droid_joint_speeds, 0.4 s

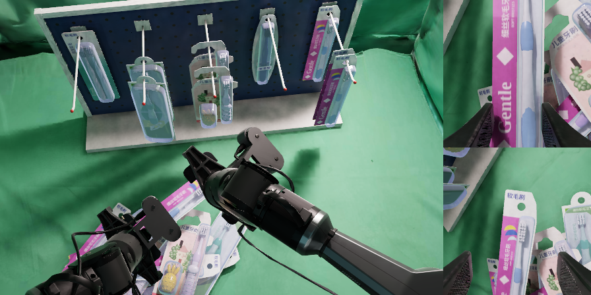R joints 52 103 -94 -15 57 100, 308 36 211, 43 26 -86, -59 -64 -49, 68. L joints -49 74 -42 38 45 -15, 249 164 139, 56 -6 -83, -68 -60 -42, 39. Camera -8 4 908, 49 2 -87, 0 -100 -2

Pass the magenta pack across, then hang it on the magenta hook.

[0.00, 0.05, 0.01, -0.02, -0.04, 0.03, 0.31, -0.26, 0.17, -0.04, 0.35, 0.10, -0.48, 0.72]
